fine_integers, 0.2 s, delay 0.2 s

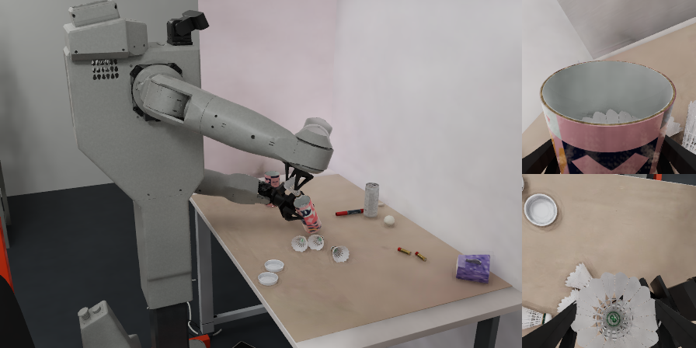R 463 -77 249, -35 14 -93, -5 98 17, 58. L 543 -35 110, 37 -93 -5, -82 -30 -48, 68. Camera -334 -1689 941, 36 87 -34, 92 -39 0
46339,-7666,24934,1188,-27764,-2219,5752,54290,-3458,10997,13204,-14905,17812,6757

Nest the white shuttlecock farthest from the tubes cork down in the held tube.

47466,-6414,23889,1036,-27785,-2147,5565,54292,-3457,11000,13199,-14891,17821,6086
